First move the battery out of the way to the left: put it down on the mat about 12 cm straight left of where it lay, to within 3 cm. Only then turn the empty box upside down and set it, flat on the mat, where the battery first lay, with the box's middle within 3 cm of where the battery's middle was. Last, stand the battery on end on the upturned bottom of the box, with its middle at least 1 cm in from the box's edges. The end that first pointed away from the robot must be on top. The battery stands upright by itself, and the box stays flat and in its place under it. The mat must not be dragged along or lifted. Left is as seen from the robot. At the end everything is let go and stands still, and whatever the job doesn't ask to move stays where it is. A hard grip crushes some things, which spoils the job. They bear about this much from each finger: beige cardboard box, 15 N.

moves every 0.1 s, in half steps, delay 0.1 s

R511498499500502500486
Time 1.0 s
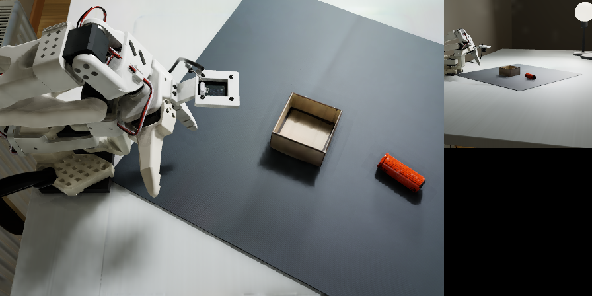C559 R497610321550587501497501600113

R519500497501504502486
R547490496501504498472
R569484496504506495479
R588480495504510495472
R601478494505512495482
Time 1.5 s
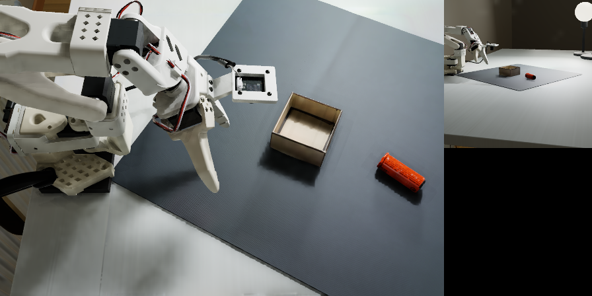C559 R511607321552586501497501600078

R610484493506512491489
R612492493505512491500
R610506493506512491500
R612516491506512491500
R605520489506512491500
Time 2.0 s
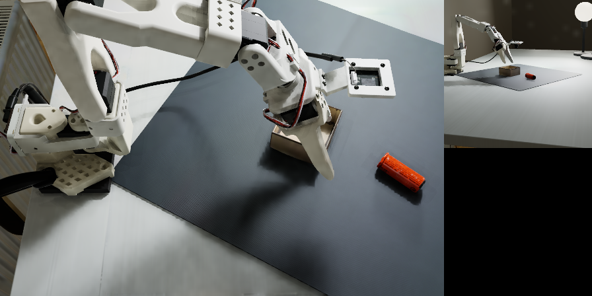C559 R540607321557582502501497600068

R596518489506510491500
R567514489505510495500
R540510490504508499500
R515504490504508501500
R501506490503508503500
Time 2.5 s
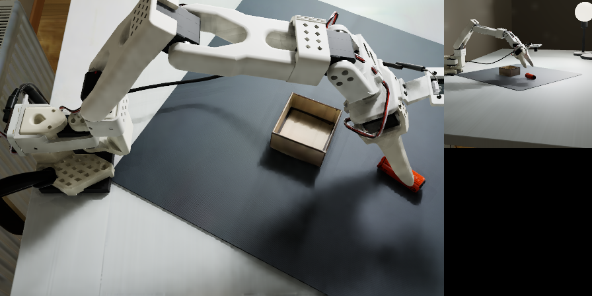C559 R556609321563578502503495600068

R496506491503508503500
R496506491503506503500
R494506490503506503500
R496506491503506503500
R498506493501506502500
R497504495
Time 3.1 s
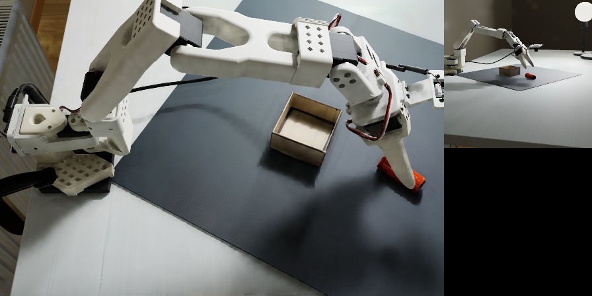C559 R556609320563578501505494600068

R497504497
hold
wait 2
R502512499498498501500
R502524499
R505536497496498499489
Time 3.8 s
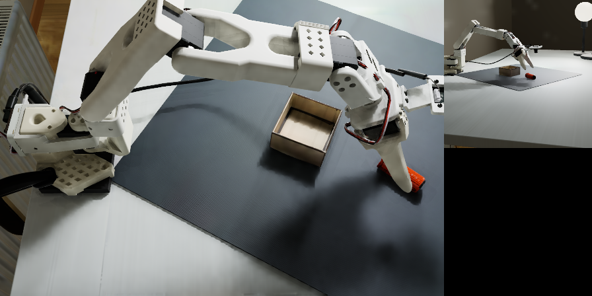C559 R555612320559580501506494600068

R510538494495496496489
R505534495496496499492
R507516496
R507502498
R506496500
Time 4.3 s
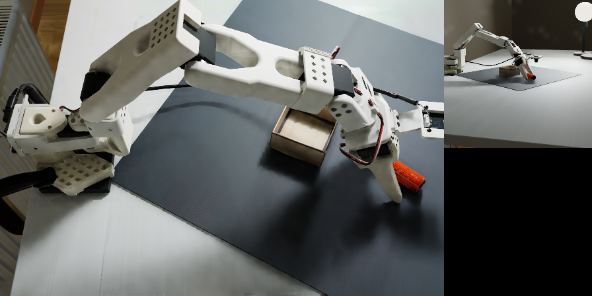C559 R556619319560580501507494600057

R504496499
R504498499
R504496499
R504496499
R502498499
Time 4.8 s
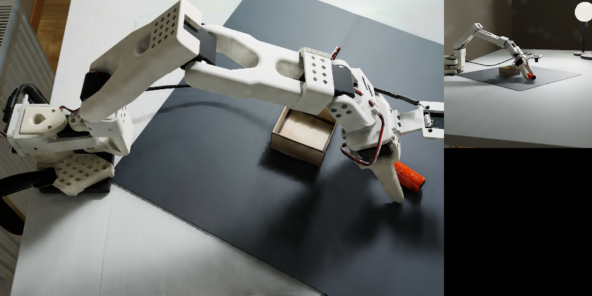C559 R557619319561580501507494600057

hold
hold
hold
hold
R500500500500500500460
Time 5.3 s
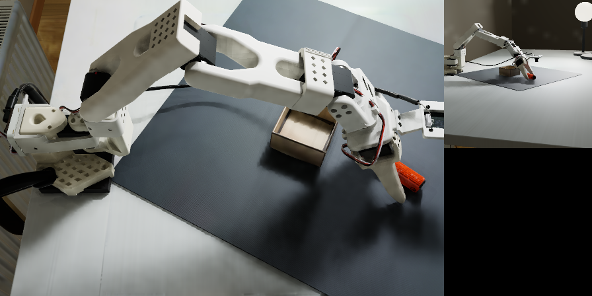C559 R557619319561579500507494600057

R500500500500500500460
R502500501500500500460
R499502504499498502472
R498502501499500502480
R499500502499500502480
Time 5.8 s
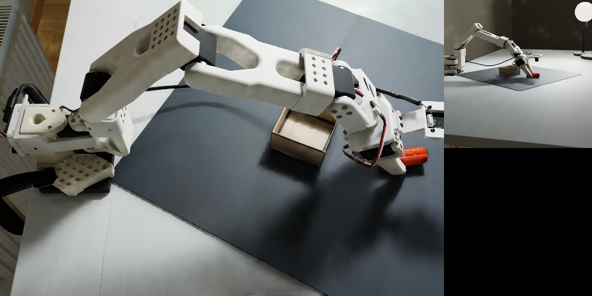C559 R557618318562579500507495600020

R499500502499500502480
R499484502
R498470501
R496462501
R498458501
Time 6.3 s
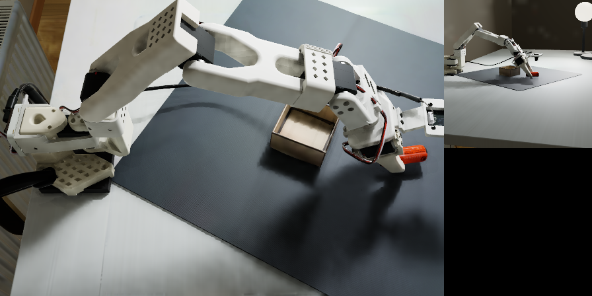C559 R556615318560580500507495600020

R498474499
R500488500
R502494501
R502494501
R500494500
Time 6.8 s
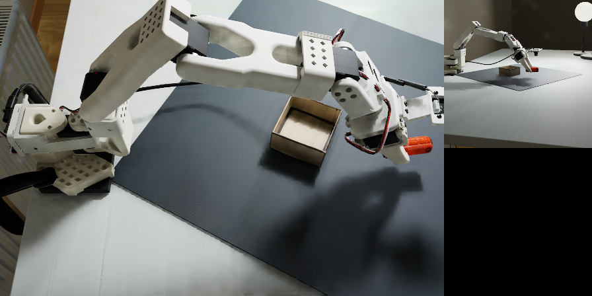C559 R556612318561580500507495600020

R500496500
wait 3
R500496516500494500490
R501496534498488499490
R500500568498476499490
R498502597496464499490
R497514603496462499490
R497528595496466499490
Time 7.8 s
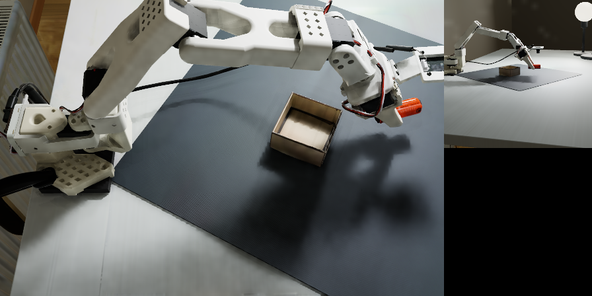C559 R556611335560579511486496599020

R499534564496476501490
R502530540499486498490
R504518516499494496490
R501514511
R501508504501498498514
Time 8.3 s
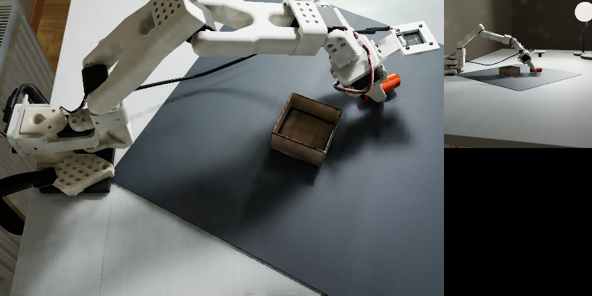C559 R555618344558580517475498597020

R501504504501498498512
R501504504500498500511
R501504504
R499504504
R499504504
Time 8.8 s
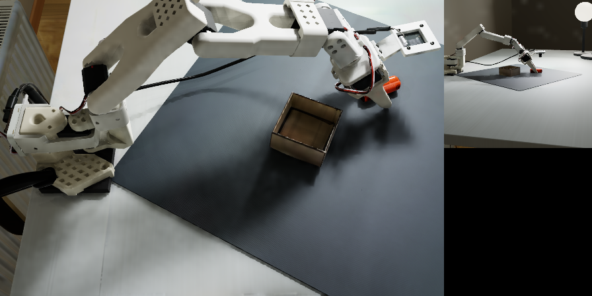C559 R556618344559579517475498597031

R498506501
R498504501
hold
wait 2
R499494502501498498506
R495490503500498500506
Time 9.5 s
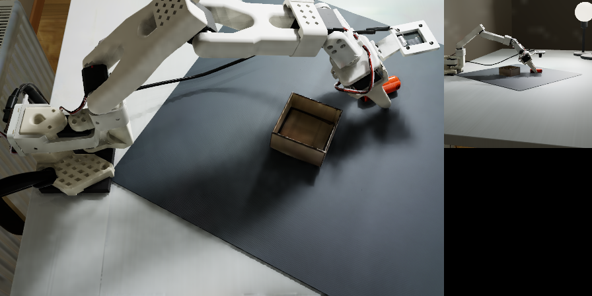C559 R555618345558580517474498597032

R487474503499498502509
R483460502499500502506
R472460495500506515515
R464466488500514529512
R454468479507534543530
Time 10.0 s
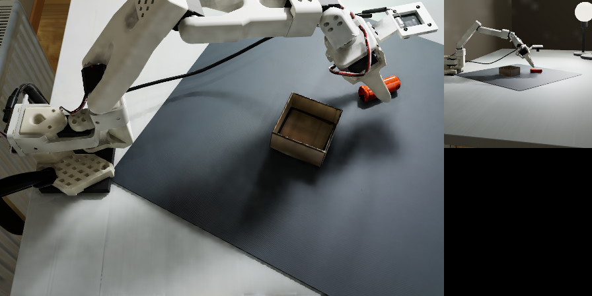C559 R550611344549586515473498596050

R447470473511554551524
R439484467511566553527
R431496463507574552515
R446504469502562540509
R465506478499546527500
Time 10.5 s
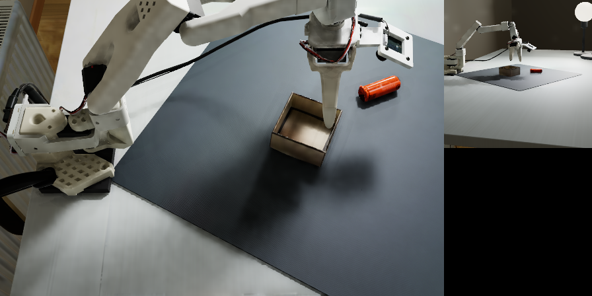C559 R535608339514599506521492597084

R481504487500528515500
R492500490500516506500
R496500491501514504500
R496500491501514504500
R496500491501514502500
